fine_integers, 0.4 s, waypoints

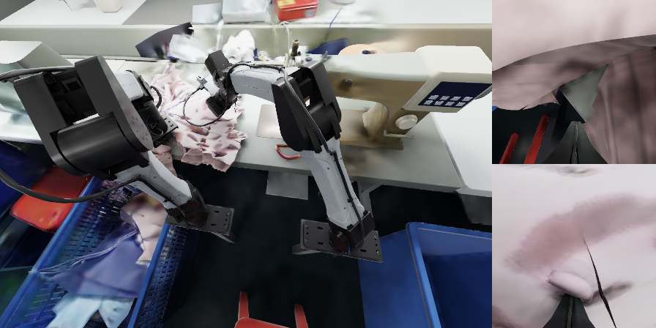R 394 241 70, 26 53 -81, 86 -50 -5, 0. L 219 374 60, 2 8 -100, 83 -56 -3, 0. Camera -87 2 556, 46 15 -87, 17 -98 -7
39359,24122,7026,-23448,-13208,-7296,0,21912,37380,6042,-27180,-14400,-798,0

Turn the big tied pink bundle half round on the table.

41955,24366,6226,-23471,-12918,-8097,0,23610,33411,5842,-28394,-13985,-688,0
